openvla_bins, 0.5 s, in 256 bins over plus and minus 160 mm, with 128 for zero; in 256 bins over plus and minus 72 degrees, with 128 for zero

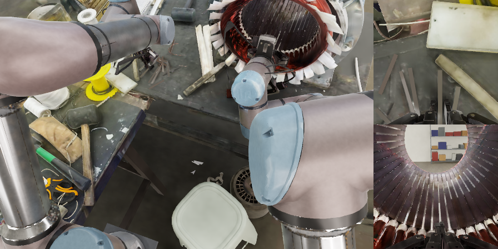R 278 -243 857, 43 -53 73, 90 30 -31, 0. L -148 -231 1026, 16 49 86, -78 -47 41, 14. Camera 758, -16 -49 -86

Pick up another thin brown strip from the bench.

119 134 109 128 128 128 58 128 128 128 128 128 128 16
